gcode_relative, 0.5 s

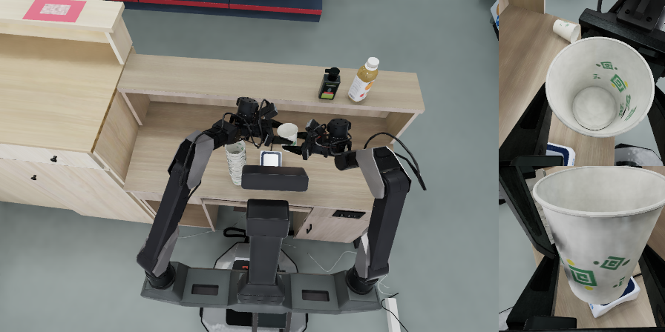R 415 -93 278, 35 89 -29, 91 -40 -14, 58. L 423 -83 311, 3 -96 -28, -96 -10 25, 67. Camera -142 45 1158, 46 0 -89, 2 -100 1

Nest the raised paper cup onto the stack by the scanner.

T1 G91 G1 X0.8 Y0.4 Z0.3 A0.4 B0.1 C0.0 S82.4
T2 G91 G1 X-0.6 Y0.6 Z0.5 A0.4 B0.5 C-0.1 S57.8
